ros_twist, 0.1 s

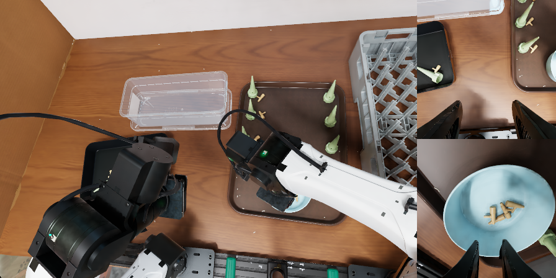R 181 -15 93, 3 -13 -99, 87 -48 9, 18. L 150 205 249, 50 -3 -87, -6 -100 0, 43. Camera 40 24 754, 37 22 -91, 10 -98 -19

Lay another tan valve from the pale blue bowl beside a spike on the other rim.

right_twist: {linear: {x: 0.004, y: 0.002, z: 0.001}, angular: {x: 0.00, y: 0.00, z: 0.00}}
right_gripper: {position: 0.019}
left_twist: {linear: {x: 0.000, y: 0.000, z: 0.000}, angular: {x: 0.00, y: 0.00, z: 0.00}}
left_gripper: {position: 0.044}
